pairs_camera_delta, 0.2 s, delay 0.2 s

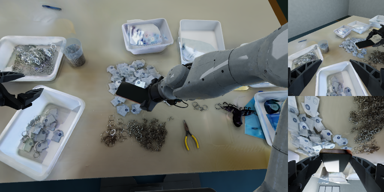R -2 2 769, -48 19 85, -38 84 -40, 72. L -362 -40 587, 37 -34 86, 83 55 -14, 79. Camera 799, 0 -43 -90

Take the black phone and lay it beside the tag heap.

R: grip=-15 | L: position x=+53 y=-26 z=+29 rotation rx=-4.3 ry=-0.1 rz=+16.9
